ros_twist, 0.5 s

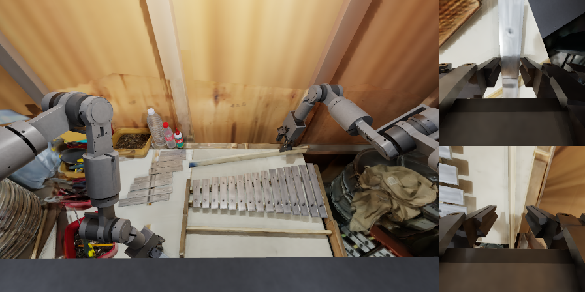R 725 -306 101, 8 10 -99, 98 15 9, 49. L 253 245 34, 1 0 -100, -85 53 -1, 33. Base. Camera 107 1 931, 59 0 -81, 0 -100 0

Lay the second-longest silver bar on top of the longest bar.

right_twist: {linear: {x: 0.000, y: 0.000, z: 0.000}, angular: {x: 0.00, y: 0.00, z: 0.00}}
right_gripper: {position: 0.049}
left_twist: {linear: {x: -0.006, y: -0.004, z: -0.026}, angular: {x: 0.00, y: 0.00, z: 0.00}}
left_gripper: {position: 0.044}
cmd_vel: {linear: {x: 0.000, y: 0.000}, angular: {z: 0.000}}
